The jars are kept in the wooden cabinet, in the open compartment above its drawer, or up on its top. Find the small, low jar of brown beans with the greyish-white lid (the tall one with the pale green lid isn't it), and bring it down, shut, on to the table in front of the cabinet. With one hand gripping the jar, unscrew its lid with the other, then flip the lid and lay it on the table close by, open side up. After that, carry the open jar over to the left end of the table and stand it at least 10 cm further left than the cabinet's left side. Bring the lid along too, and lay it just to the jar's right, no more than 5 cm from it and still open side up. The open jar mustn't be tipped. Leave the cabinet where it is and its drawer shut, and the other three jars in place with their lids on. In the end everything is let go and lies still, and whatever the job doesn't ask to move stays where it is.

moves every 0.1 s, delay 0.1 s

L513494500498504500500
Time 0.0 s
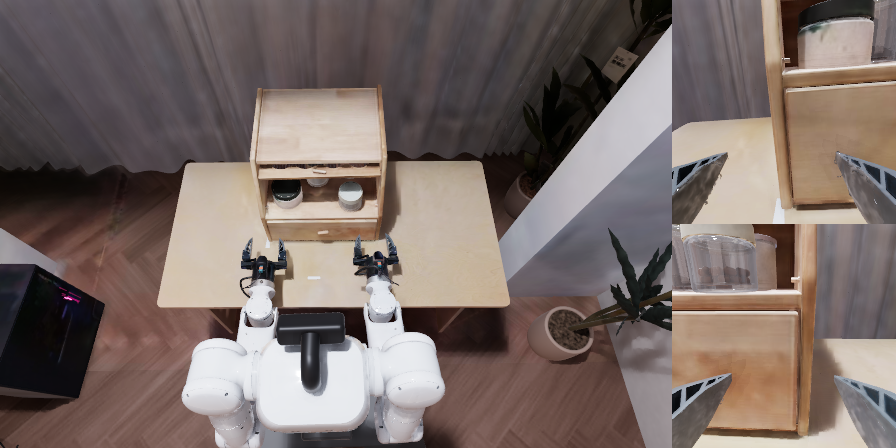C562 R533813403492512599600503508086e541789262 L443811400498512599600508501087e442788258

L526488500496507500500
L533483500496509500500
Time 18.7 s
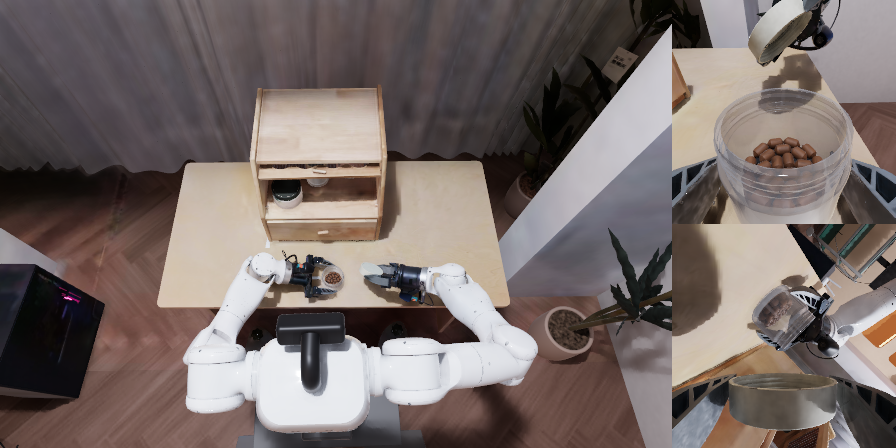C562 R528814372406526524465423446078e604752295 L501833371592539498498500400077e417783302

R500502497451513514490
R499501498451513514490
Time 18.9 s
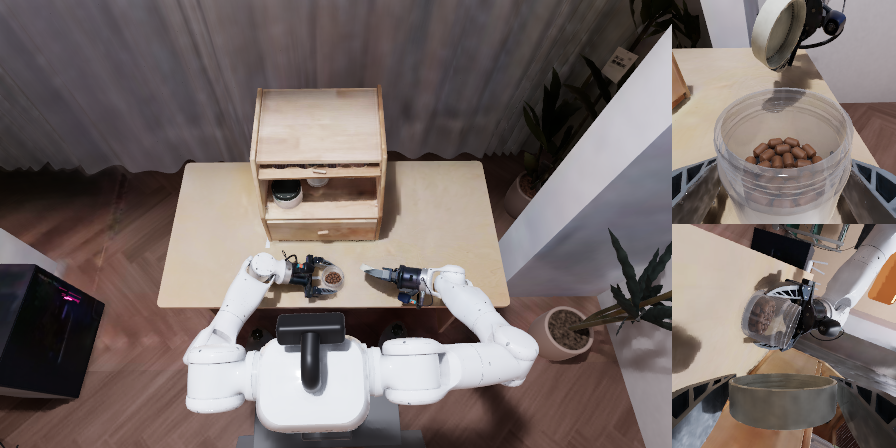C562 R528814372406526524470406483078e605751294 L501833371592539498498500400077e417783302

R499500498451513514490
R499499497450513514490
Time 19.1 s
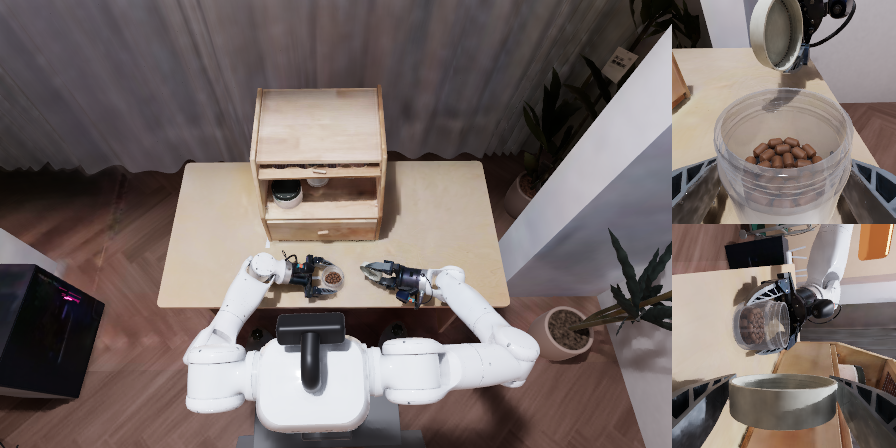C562 R528814372407526524482406529078e605751294 L501833371592539498498500400077e417783302

R499500496446514515490
R499499496439515518490e506482512
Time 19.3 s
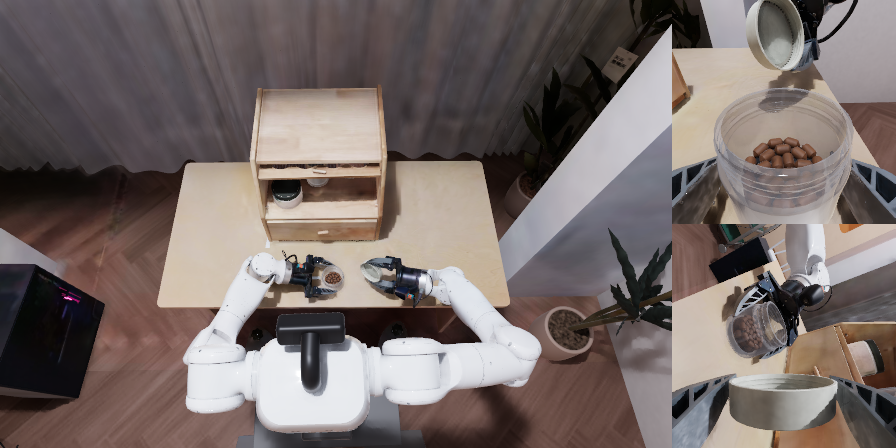C562 R529814373407526525488413548078e606749295 L501833371592539498498500400077e417783302

R498498494432517521490e505483511
R498497493424518524490e504485509
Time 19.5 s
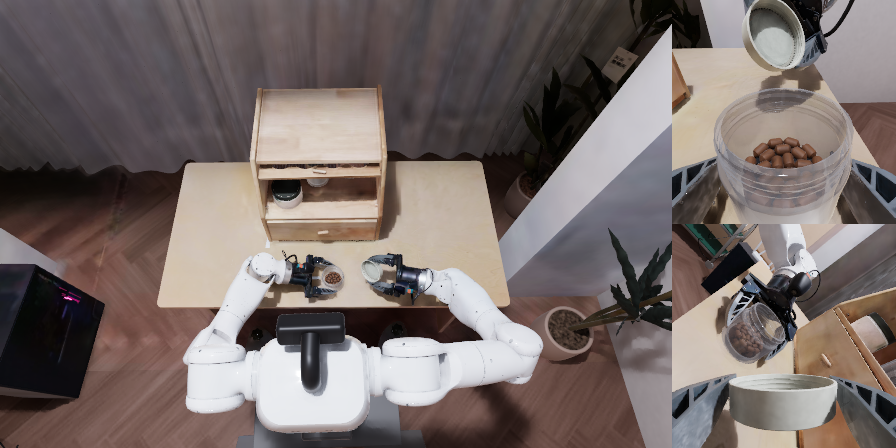C562 R529815374408528527501432573078e606747296 L501833371592539498498500400077e417783302

R496495490417520528490e503489507
R492504488434515526490e498501507
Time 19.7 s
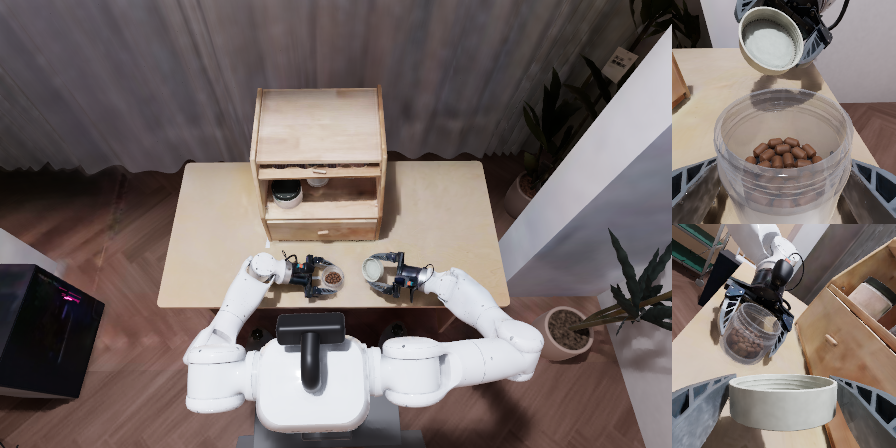C562 R530817375409530528510450586078e607746297 L501833371592539498498500400077e417783302

R487513486454510523490e493513508
R486523490474506516490
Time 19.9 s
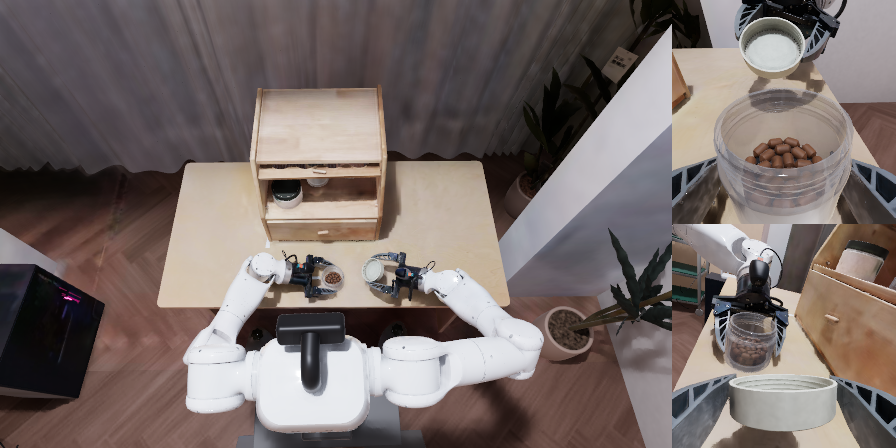C562 R528818373407525526526494596078e605748299 L501833371592539498498500400077e417783302

R493530497494502504490
R498522501
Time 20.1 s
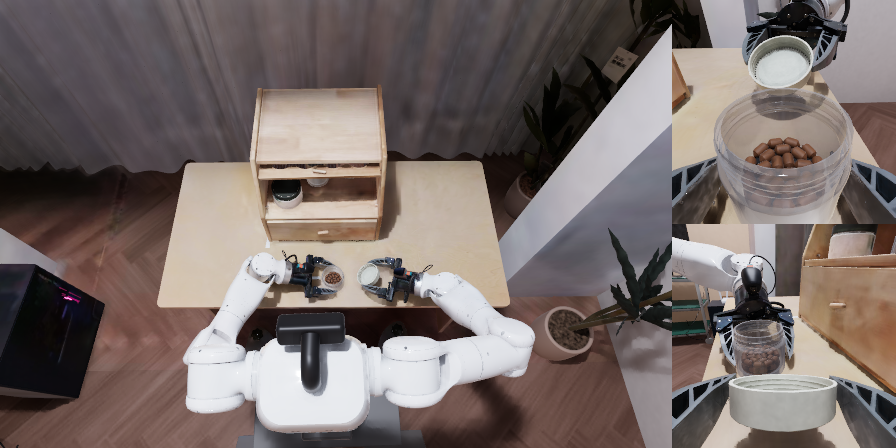C562 R526824372406523527527500596078e603752300 L501833371592539498498500400077e417783302

R498518500500502501490
R498516500
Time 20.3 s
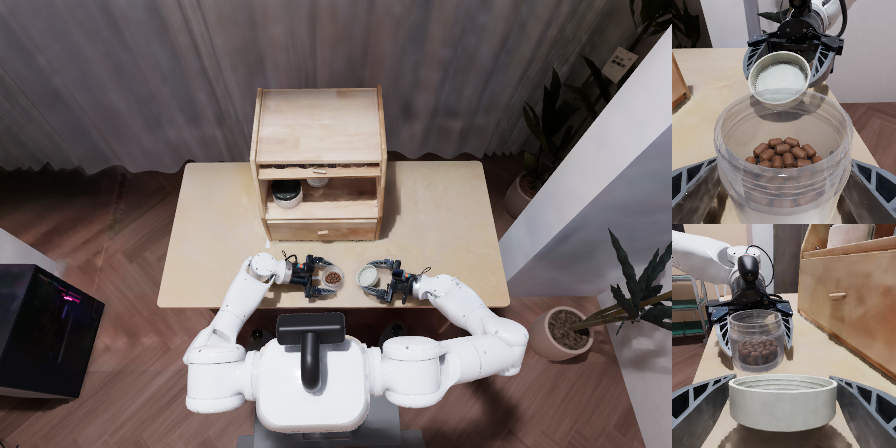C562 R526827373407523527528500596078e602754301 L501833371592539498498501400077e417783302

R499513498
R502509498499500497490
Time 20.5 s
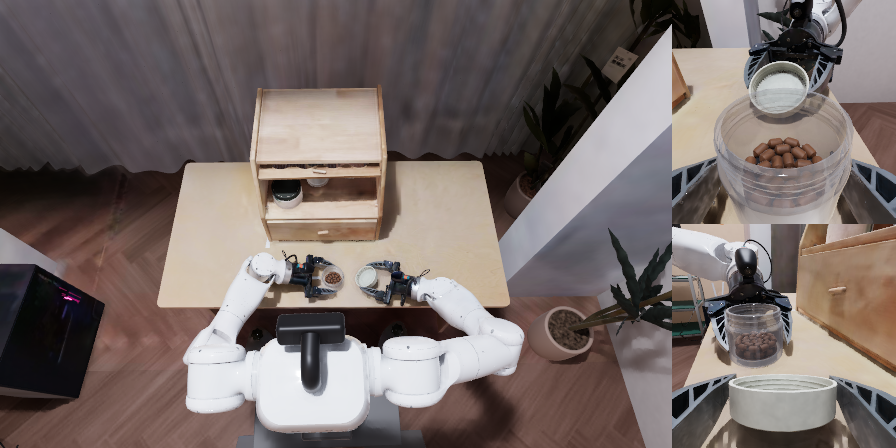C562 R525830373407522528529500596078e601756301 L501833371592539498498501400077e417783302

R504510497498500495490
R505511497497500495490
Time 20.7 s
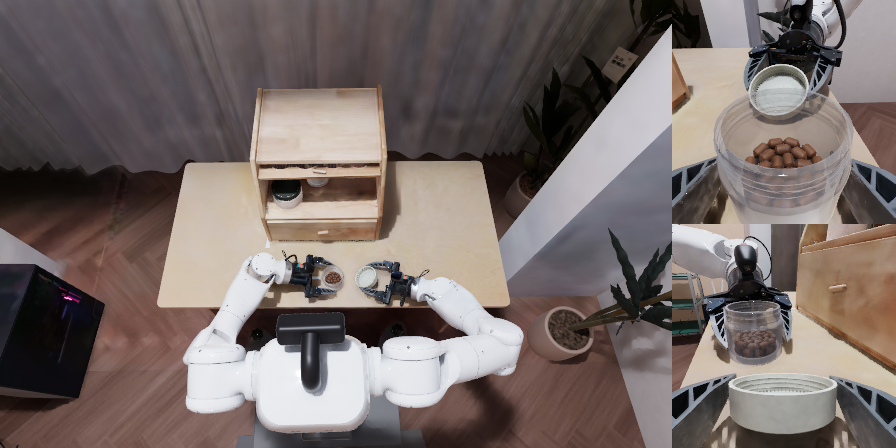C562 R526830373407524528529499596078e601756301 L501833371592539498498501400077e417783302

R505511496497500495490
R505510496497500493490
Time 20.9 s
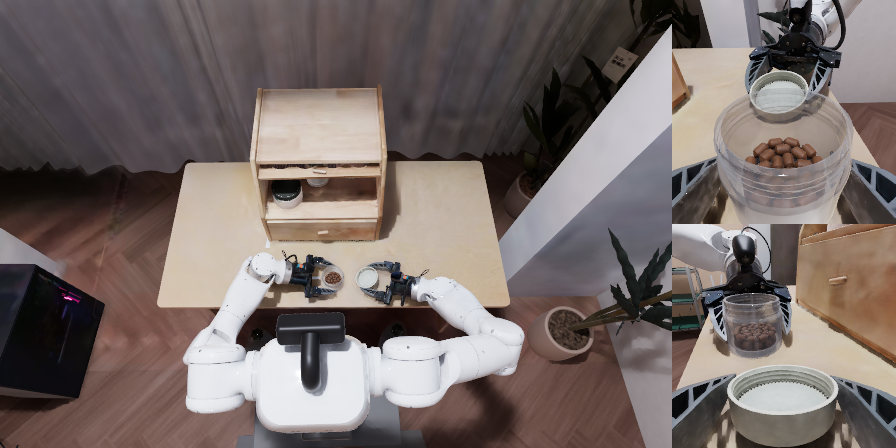C562 R526832373408527528529500596078e601756301 L501833371592539498498501400077e417783302

R504507497498500495490
R503505497499500496490
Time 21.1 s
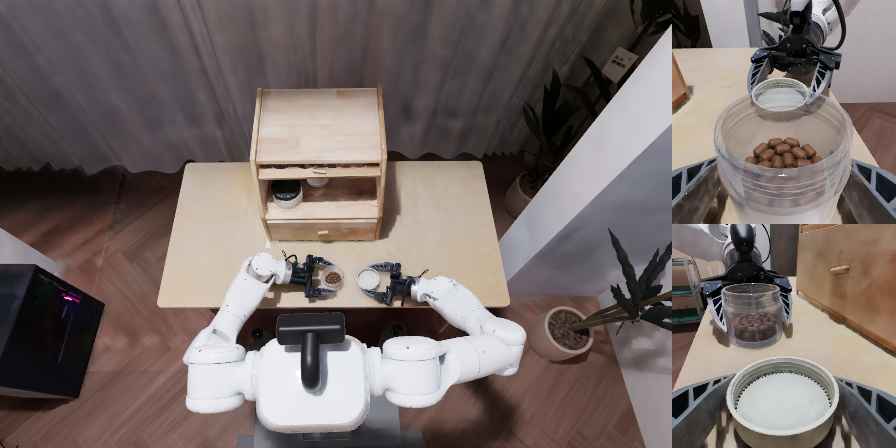C562 R527833372409532528529500596078e602754301 L501833371592539498498501400077e417783302

R504506497498500495490
R504505497498500497514
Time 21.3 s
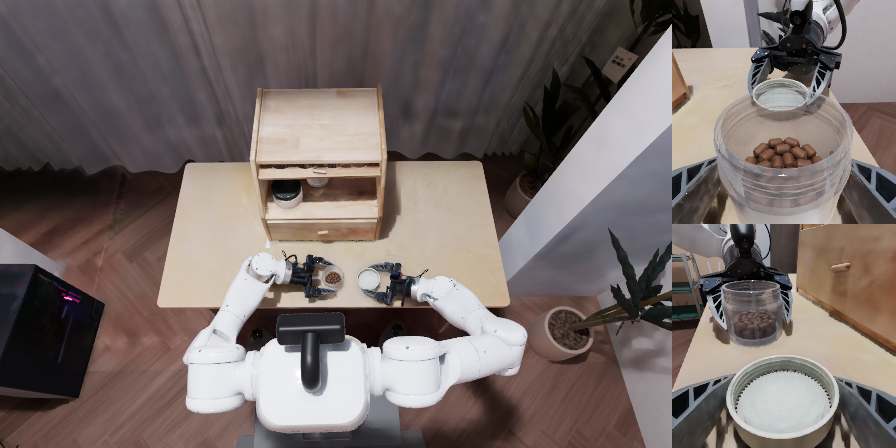C562 R527834372410533528529500596078e602754301 L501833371592539498498501400077e417783302

R503504498499500498509
R502504498499500499507
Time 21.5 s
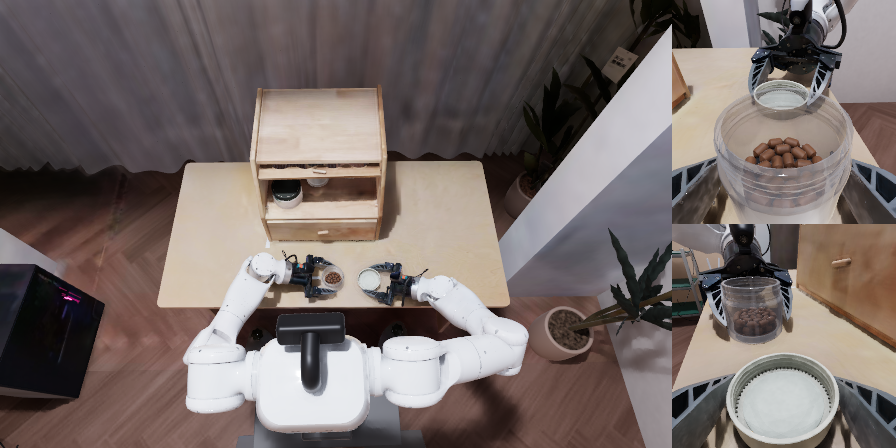C562 R528835372411536527529500596084e602753301 L501833371592539498498501400077e417783302

hold
hold
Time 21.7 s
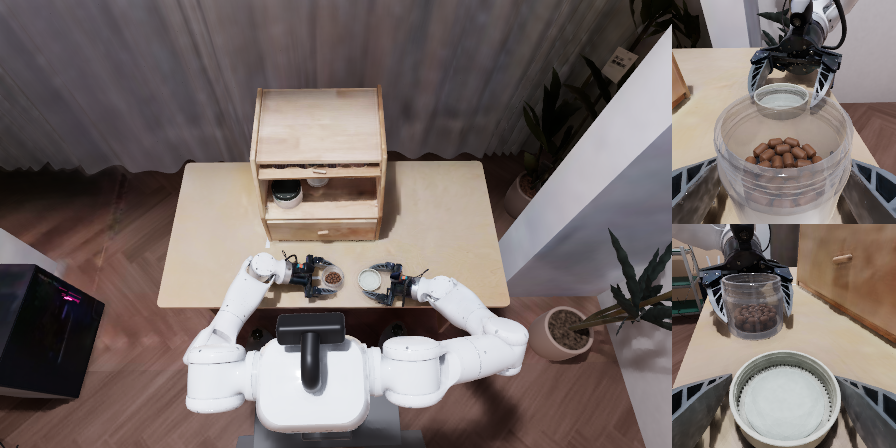C562 R529835372411536527529500596085e602753301 L501833371592539498498501400077e417783302

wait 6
L495490501
L490481501500498500490
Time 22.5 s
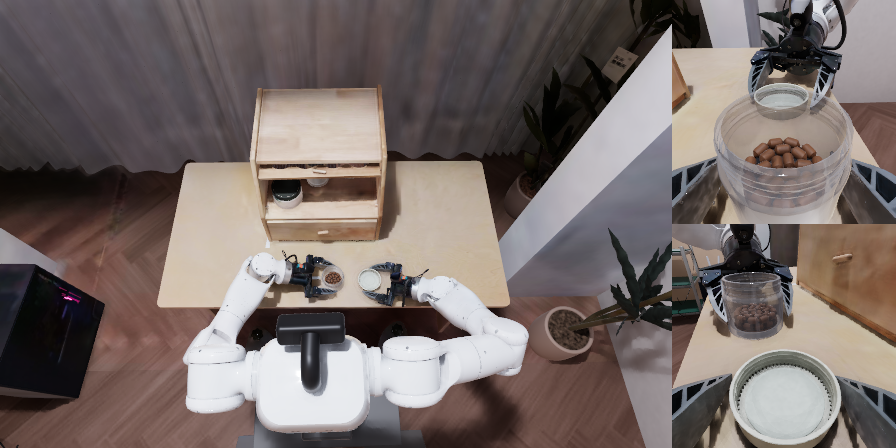C562 R528835372411536527529500596085e602753301 L500832371592540498498500400077e416783301

L478482504500493499490
L469490504500489499490
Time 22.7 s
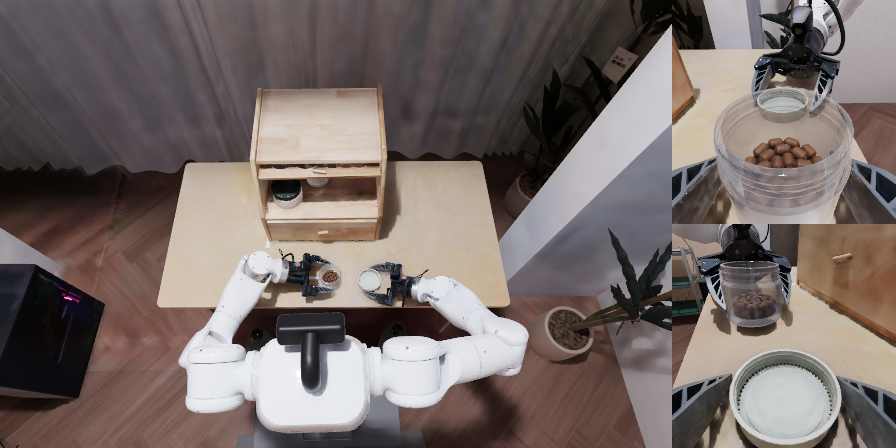C562 R528835372411536527529500596085e602753301 L496828372592539502502500400078e412782298

L465494504500488500490
L467494504501488500490
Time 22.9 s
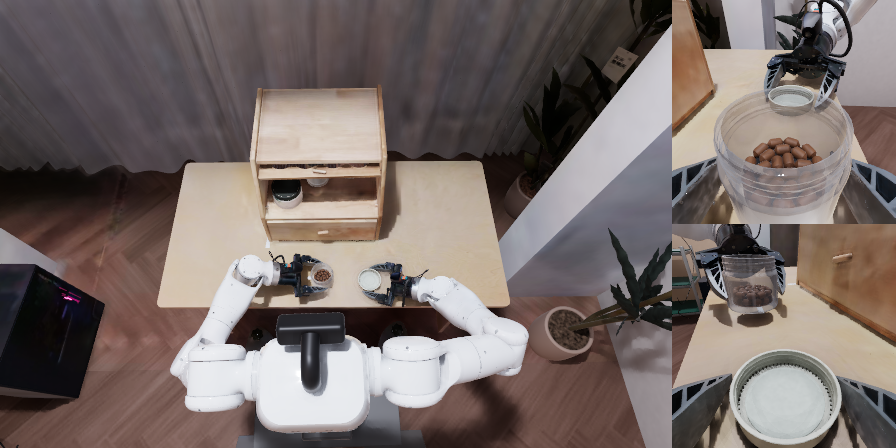C562 R528835372411536527529500596085e602753301 L488827372591540510511500401078e408782292

L466494505501488499490
L465495504500488499490
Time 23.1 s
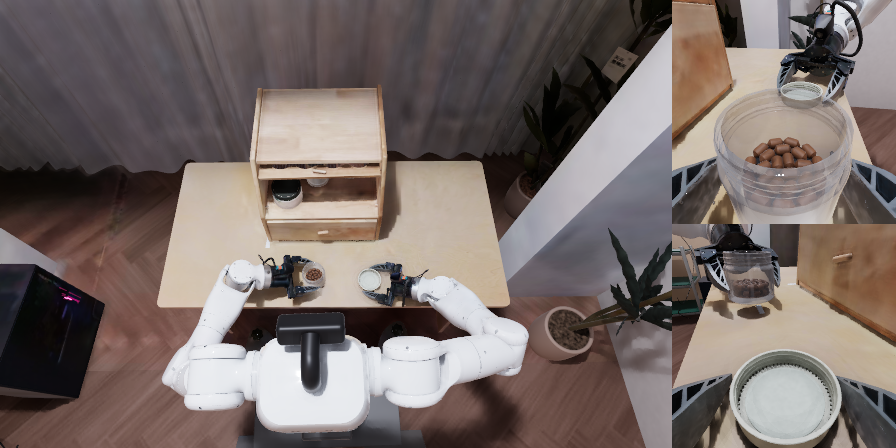C562 R528835372411536527529500596085e602753301 L481827373590539518520500402078e405781287

L465495505500487500490
L465495505500487500490
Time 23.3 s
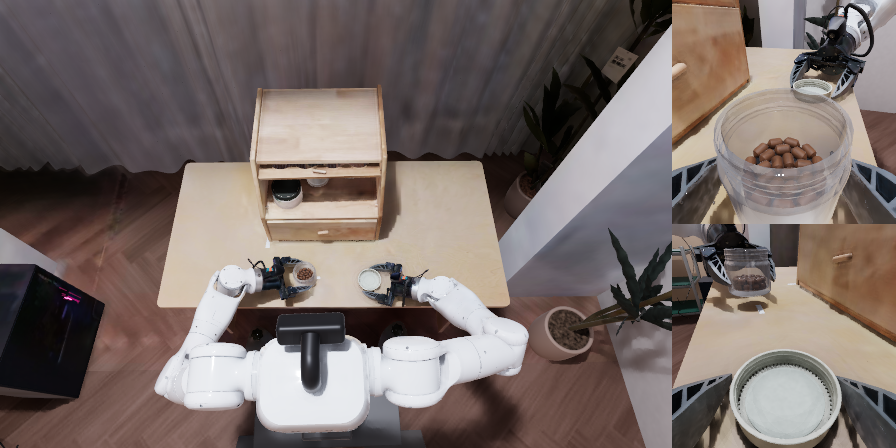C562 R528835372411536527529500596085e602753301 L474826373588539527529500404078e402779282

L466495504500488500490
L466496504500488500490
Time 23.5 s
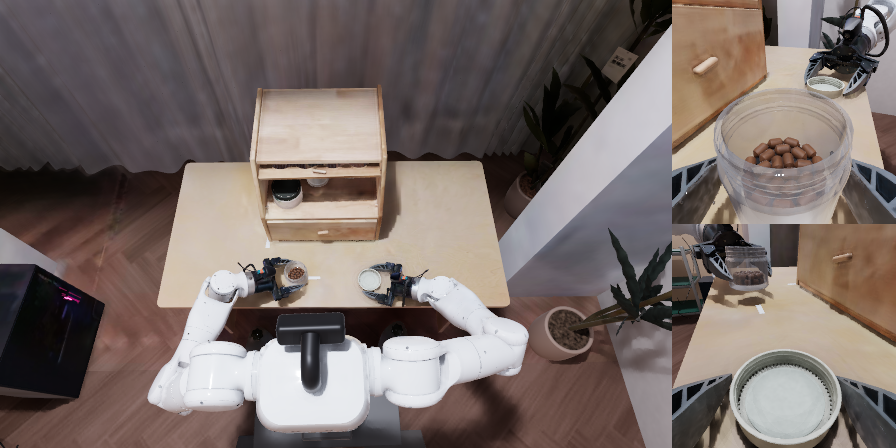C562 R528835372411536527529500596085e602753301 L467825374585540534538500407078e400778277

L465496505501487500490
L466496505501487500490
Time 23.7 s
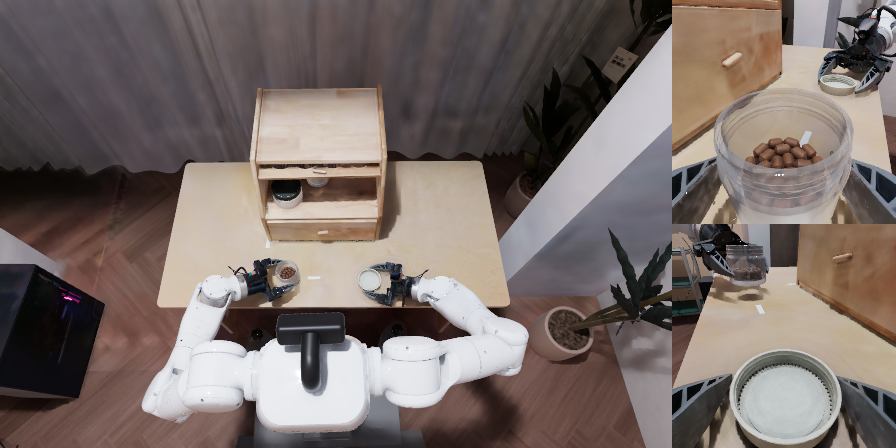C562 R528835372411536527529500596085e602753301 L461825374582540540544500410078e398776274

L466495504500488499490
L465495504500488499490
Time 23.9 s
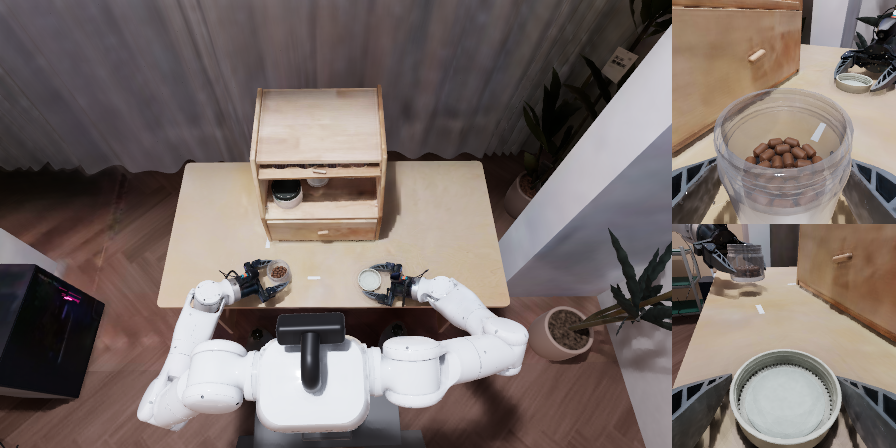C562 R528835372411536527529500596085e602753301 L452824375578539549554500416078e397775268

L465496505501488500490
L466496504501488500490
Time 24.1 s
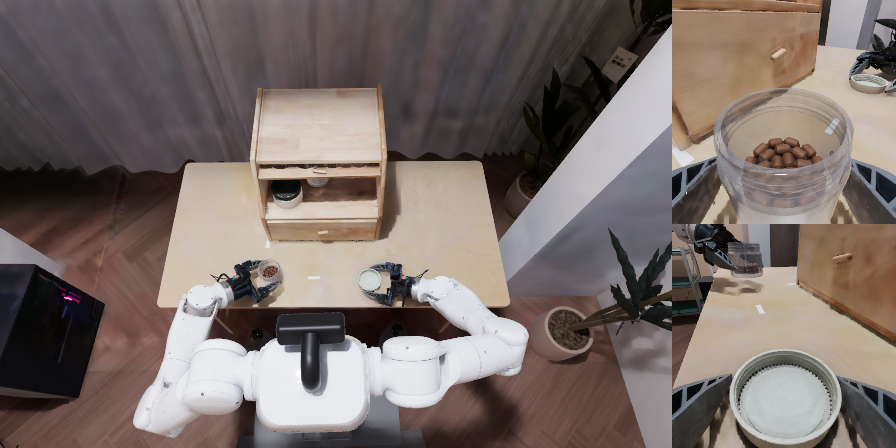C562 R528835372411536527529500596085e602753301 L447824376574539555560500420078e396774266

L465495505500487500490
L465495505500487500490
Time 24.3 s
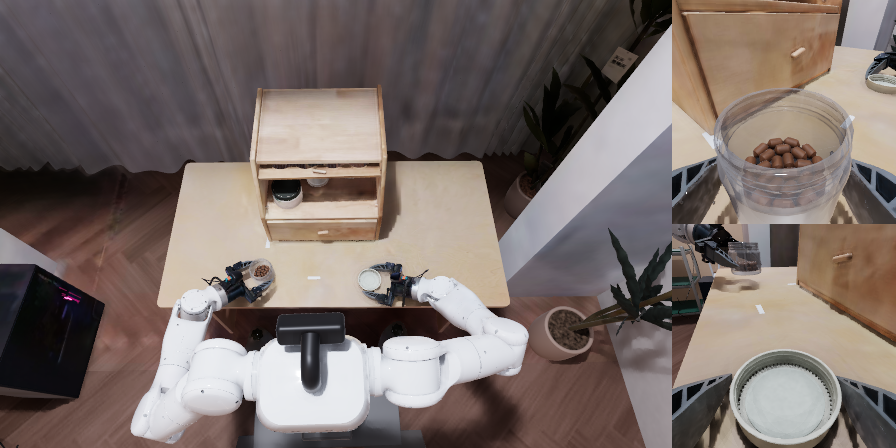C562 R528835372411536527529500596085e602753301 L438824376567539563568500427078e396772261

L465495504501488500490
L465496504500487500490
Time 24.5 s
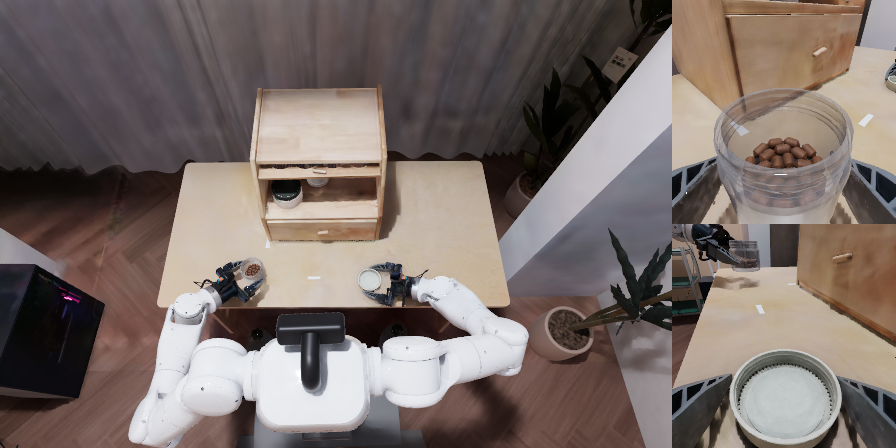C562 R528835372411536527529500596085e602753301 L432823377563539567573500432078e396771259

L465495504500487500490
R500500500500500500460 L465495504501488500490
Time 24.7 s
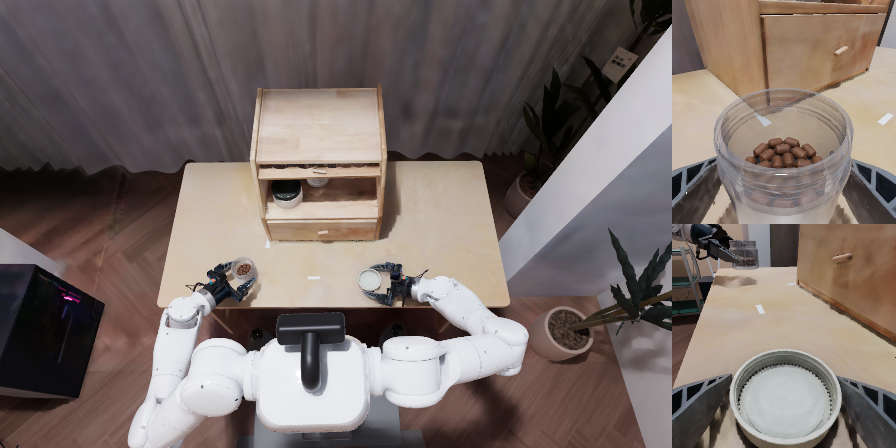C562 R528835372411536527529500596085e602753301 L425823377556540573579500439078e397771256

R500500500500500500460 L464497504501488500490
R500500500500500500460 L463498504500488499490
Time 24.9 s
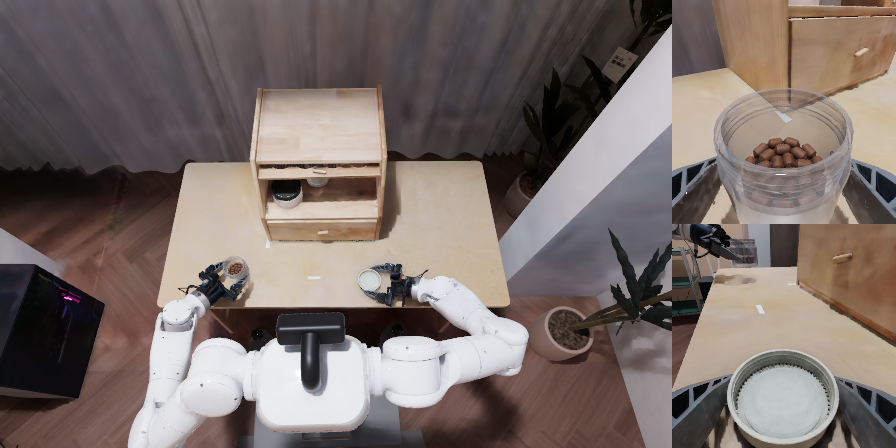C562 R528835372411536527529500596078e602753301 L416822378548539579585501448078e398770254

R500500500500500500460 L464507503500490499490
R500500500500500500460 L466514504500492500490
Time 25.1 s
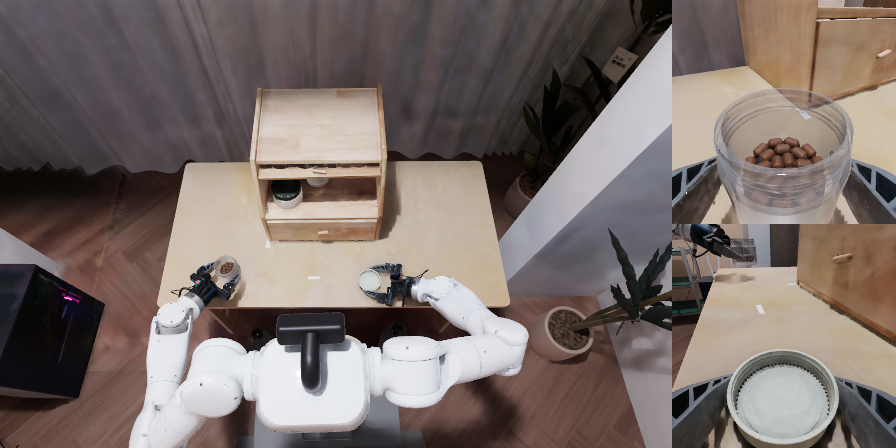C562 R528835372411536527529500596078e602753301 L409822379543539582589500454078e398771254

L472515503500493500490
L479515503500496500490
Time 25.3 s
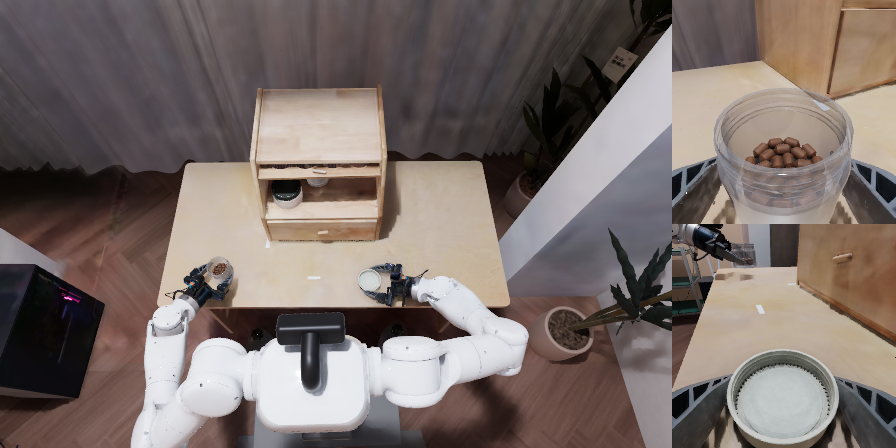C562 R528835372411536527529500596078e602753301 L404825379539539583590500457078e399771254

L485518501
L488517501
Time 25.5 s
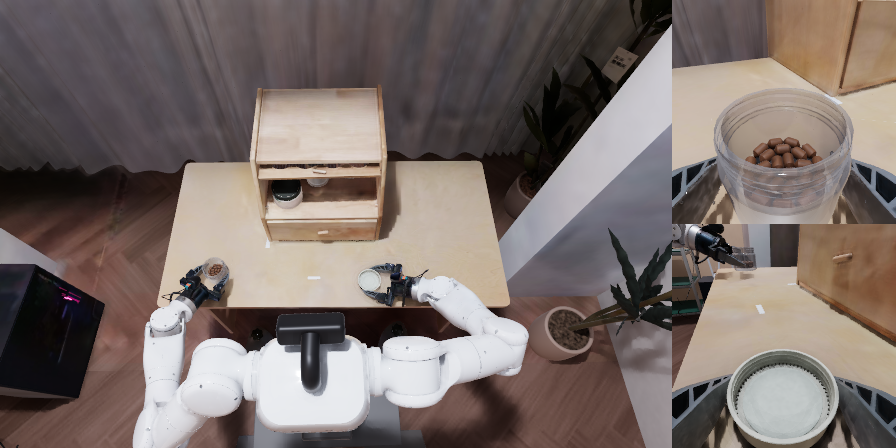C562 R528835372411536527529500596078e602753301 L400829379538539584591500459078e399772256

R500496500 L493512501
R500493500 L497506501
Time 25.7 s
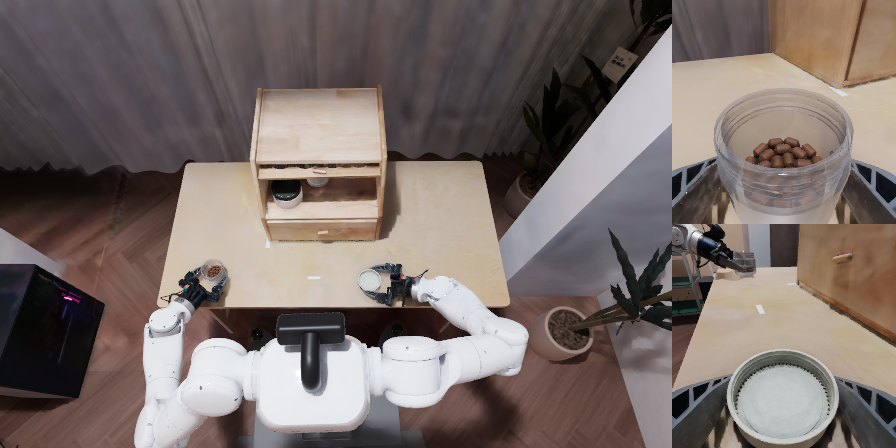C562 R528835371411536527529500596078e603753300 L398832379537539584591500459078e399773258

R500490501 L500502500
R500490502
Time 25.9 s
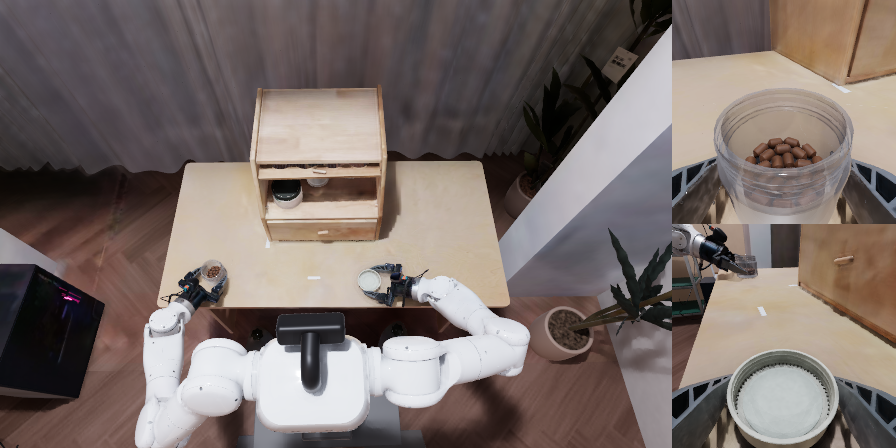C562 R528833371411536527529501596078e603752300 L398833379537540584591500459078e399773258

R501490503
R501492503
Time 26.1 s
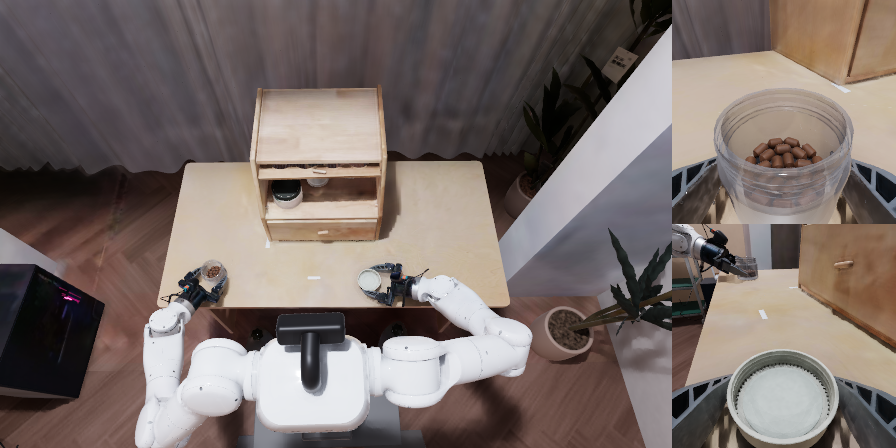C562 R528832371411536527529501596078e604751300 L398833379537540584591500459078e399773258

R501491503
R501491503
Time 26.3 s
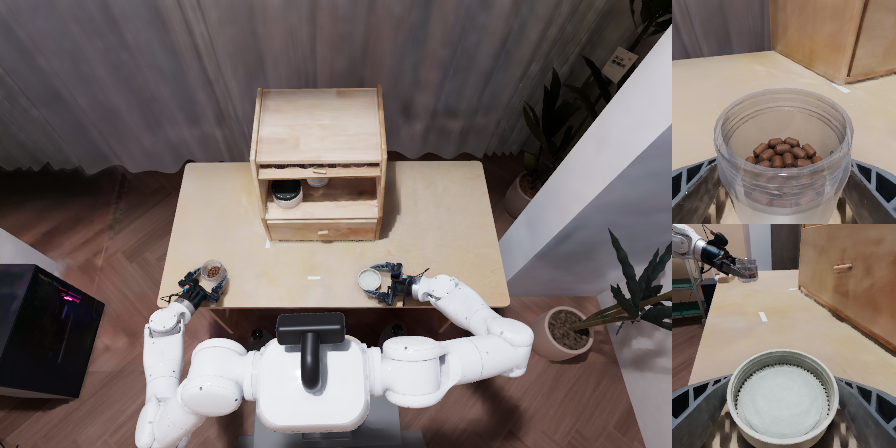C562 R528831371411536527529501596078e604750299 L398833379537539584591500459078e399773258

R501490504
R500493503
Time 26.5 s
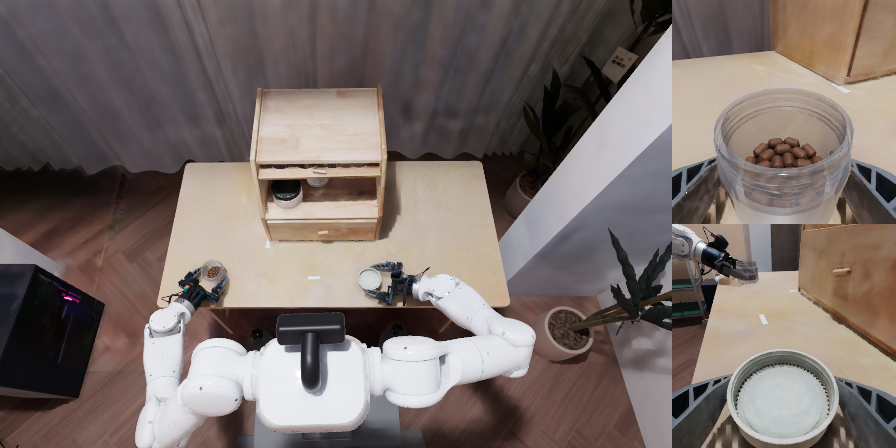C562 R528829371411536527529501596078e605749299 L398833379537539584591500459078e399773258

R500496503
R501498502
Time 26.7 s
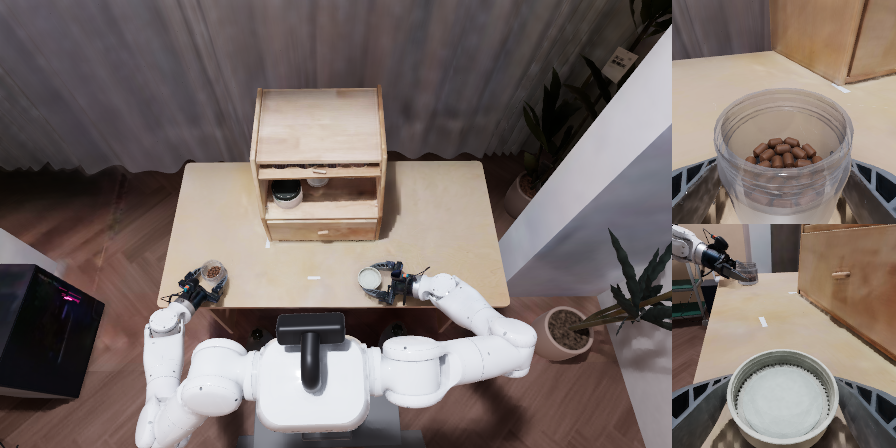C562 R528829371411536527529501596078e605749299 L398833379537539584591500459078e399773258

R501499503
R501499503
R501499502
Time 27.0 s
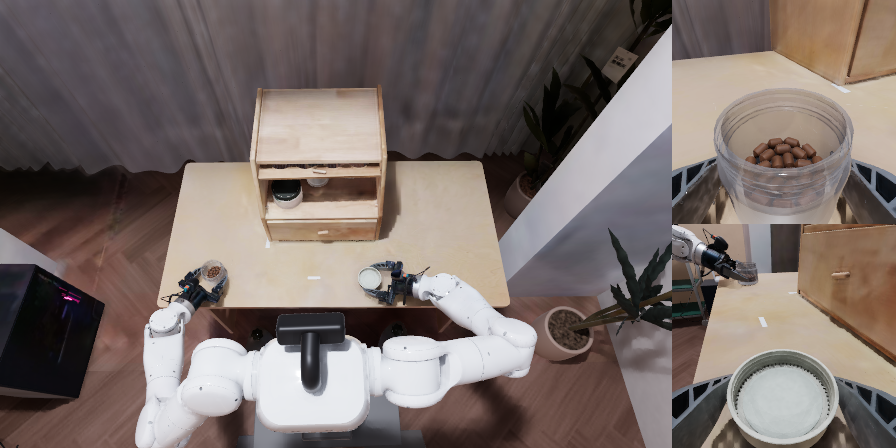C562 R528828371411536527529501596078e605749299 L398833379537539584591500459078e399773258

hold
hold
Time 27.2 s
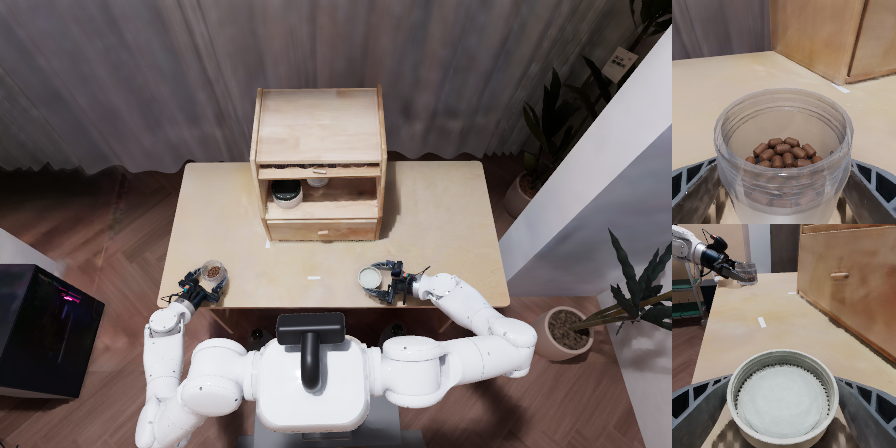C562 R528828371411536527529500596078e605749299 L398833379537539584591500459078e399773258

hold
R485499502 L500500500500500500514
R470498503500501500490 L500500500500500500510
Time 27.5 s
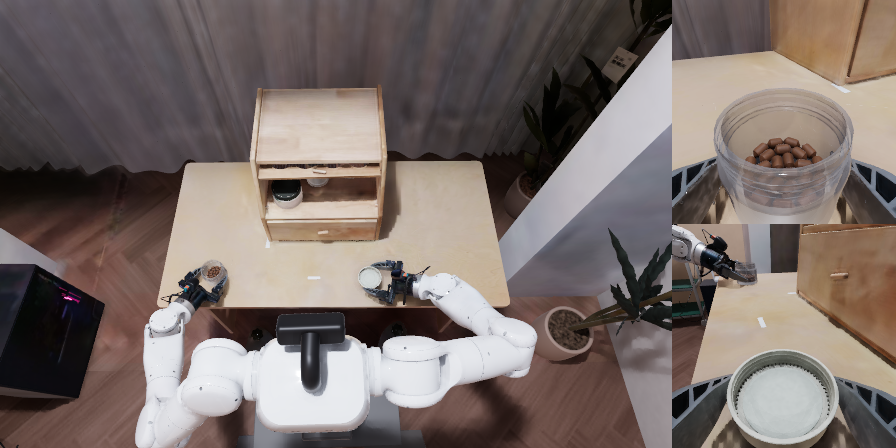C562 R527829372411537528530500595078e605749299 L398833379537539584591500459078e399773258

R475497500 L500500500500500500508
R477498499
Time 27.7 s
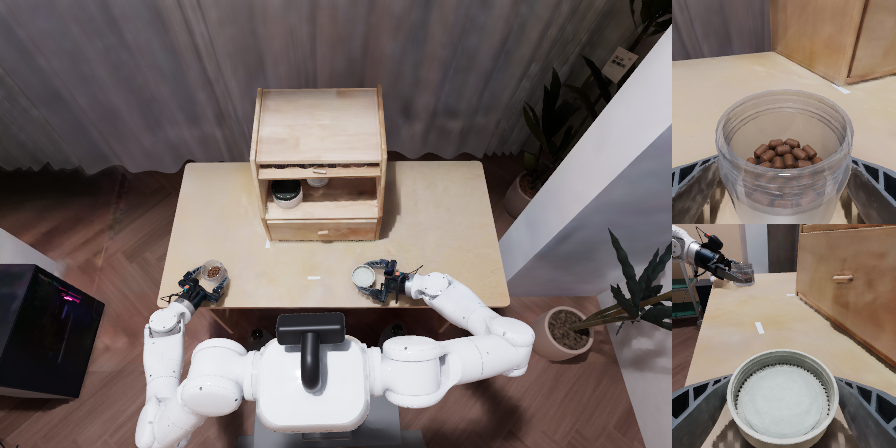C562 R521827372411535528530500595078e604750300 L398832379537539584591500459086e399773258

R470499501500501500490
R460497500
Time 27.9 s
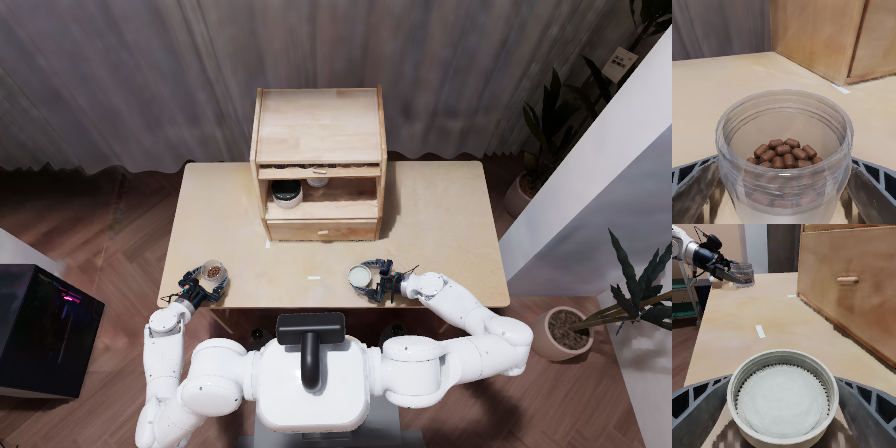C562 R516828373412536530532500595078e603752301 L398832379537539584591500459086e399773258

R476499498
R477498499500500500490 L497498494
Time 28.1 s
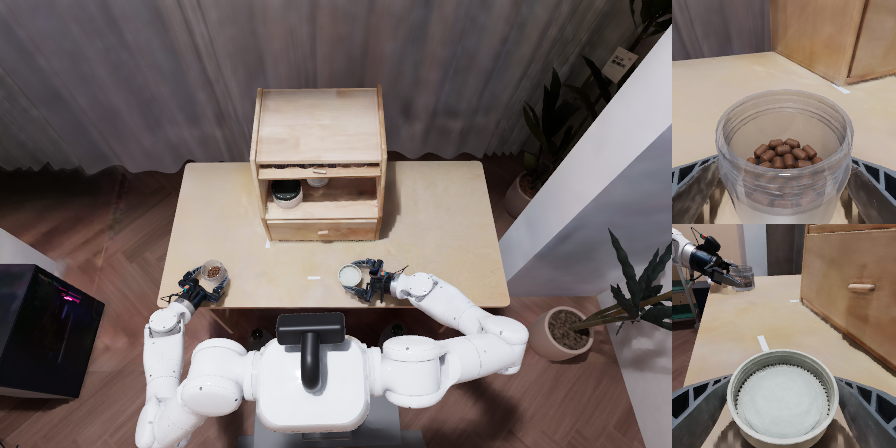C562 R511827373411536530532500595078e602753301 L398832379537539584591500459086e399773258

R470499502 L494495487
R460496500500500501490 L492493484
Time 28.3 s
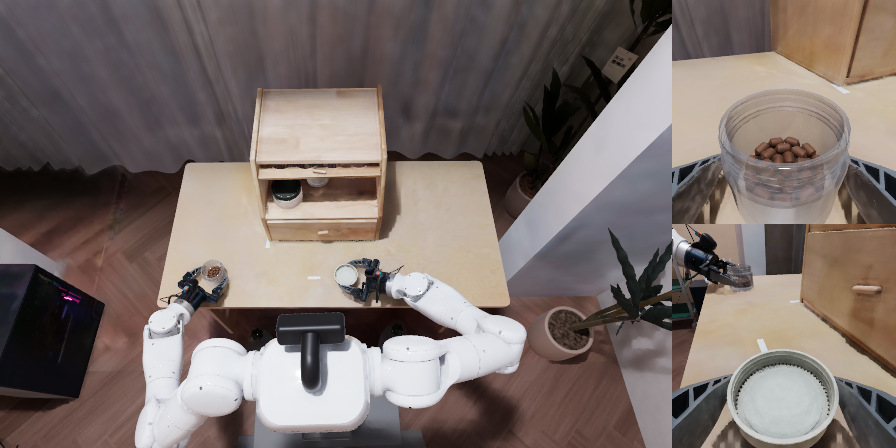C562 R506827374412537531533500595078e601755302 L397832378537539584591500459086e399773257

R477498499 L495494491
R477499498e492512500 L494492489
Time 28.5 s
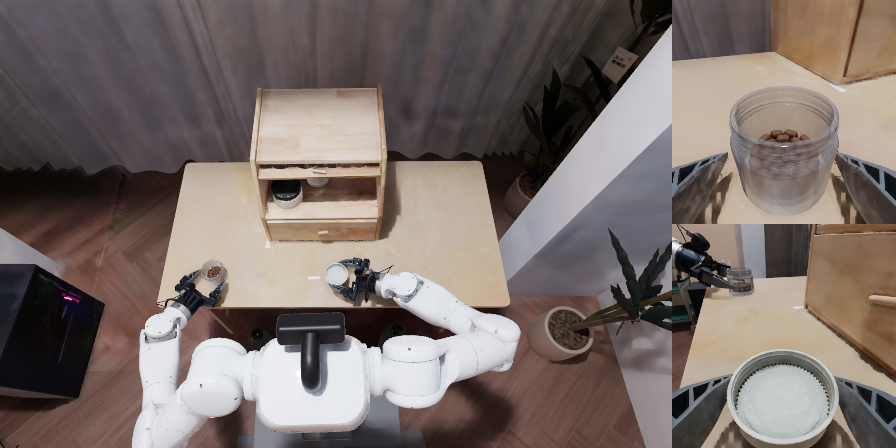C562 R498826374412536531533500594078e599758304 L396831375537539584591500460086e399771254

R470500501500501500490 L492489483
R461496501 L490488480
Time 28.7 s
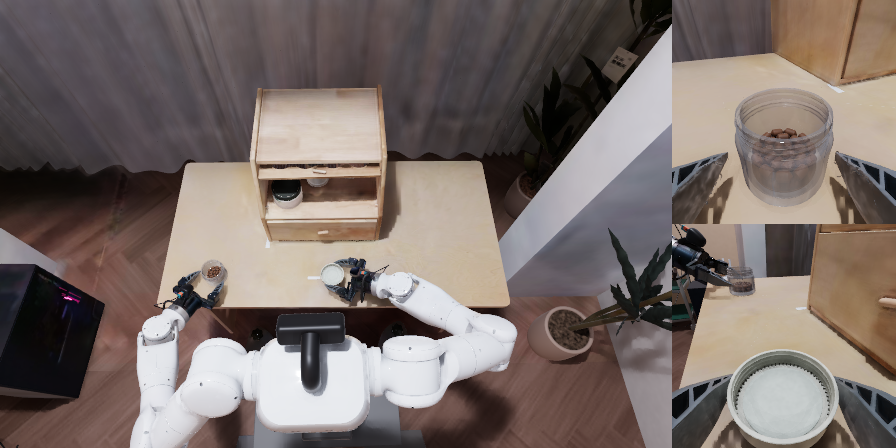C562 R493826374412536532534500594078e596761304 L394829371537539584591500460086e398769251

R478498499 L494492489
R478498500500501501490 L494490490
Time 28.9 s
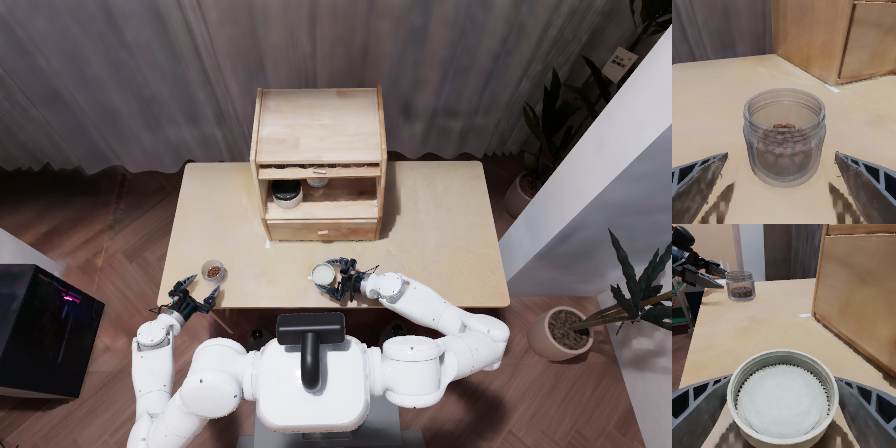C562 R487826374412535532534500594078e594763305 L393827368537539584591500460086e398768249

R470500502 L493485486
R460497499500500501490 L491483483
